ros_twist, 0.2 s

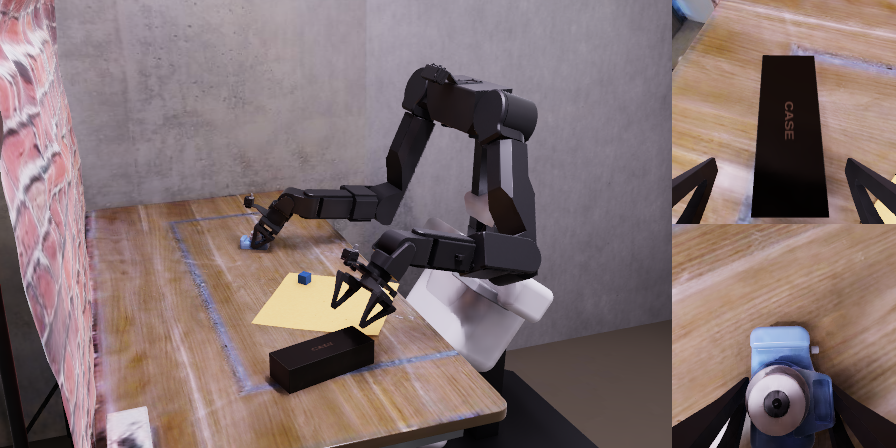R 533 -245 19, 52 -30 -80, -49 -87 1, 55. L 518 461 119, 69 16 -70, 23 -97 0, 98. Camera 1004 1678 791, -33 -88 -34, -94 35 0

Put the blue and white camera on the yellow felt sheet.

right_twist: {linear: {x: 0.001, y: 0.001, z: 0.051}, angular: {x: 0.00, y: 0.00, z: 0.00}}
right_gripper: {position: 0.015}
left_twist: {linear: {x: 0.000, y: 0.000, z: 0.000}, angular: {x: 0.00, y: 0.00, z: 0.00}}
left_gripper: {position: 0.100}
